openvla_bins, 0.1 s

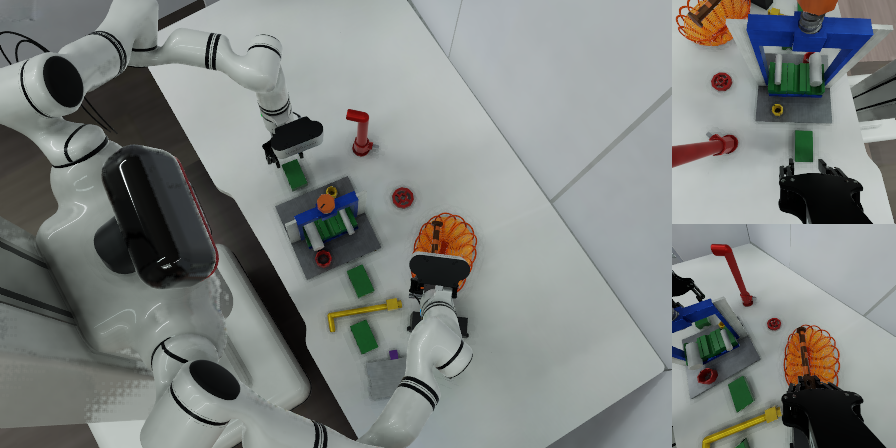R 187 106 1284, 8 -24 97, 99 12 -5, 20. L -100 -142 1390, 6 40 92, -92 39 -10, 46. Camera 1347, -1 -27 -96

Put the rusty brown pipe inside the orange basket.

130 128 128 128 129 130 0 128 128 128 128 128 128 216
